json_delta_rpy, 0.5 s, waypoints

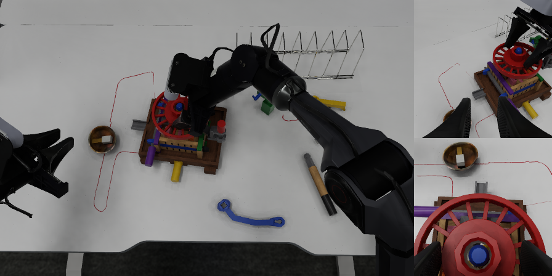R 387 54 141, 8 59 -80, 99 -12 1, 69. L 260 245 250, 74 -49 -46, -55 -83 1, 23. Camera -7 -10 853, 42 1 -91, 2 -100 -1

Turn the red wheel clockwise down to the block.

{"right": {"position": {"x": -2.4, "y": 1.0, "z": 6.9}, "rotation": {"roll": 0.9, "pitch": -0.2, "yaw": 2.5}, "grip": 0.70}, "left": {"position": {"x": 0.0, "y": 0.1, "z": 0.2}, "rotation": {"roll": 0.0, "pitch": -0.1, "yaw": 0.0}}}
